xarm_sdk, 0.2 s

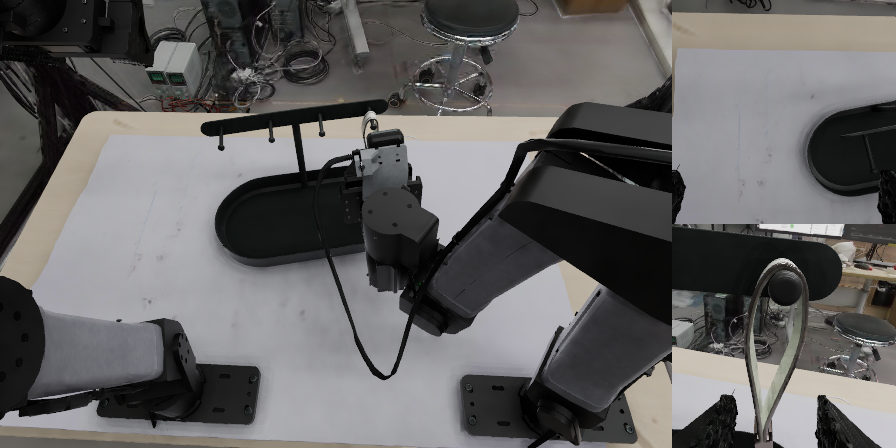R 302 -12 129, 99 12 -6, 13 -99 9, 40. L 274 275 309, 49 1 -87, 0 -100 -1, 94. Camera -78 11 561, 52 5 -85, 5 -100 -3
right.set_servo_cartesian([301.7, -12.0, 129.0, 125.6, -83.9, 61.6])
right.set_gripper_position(359)
left.set_servo_cartesian([273.8, 275.1, 309.1, -179.5, -29.1, 0.0])
left.set_gripper_position(850)

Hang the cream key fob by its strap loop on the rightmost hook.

right.set_servo_cartesian([284.6, -15.9, 129.0, 138.0, -82.2, 49.2])
right.set_gripper_position(450)
left.set_servo_cartesian([273.8, 275.1, 309.2, -179.6, -29.1, 0.0])
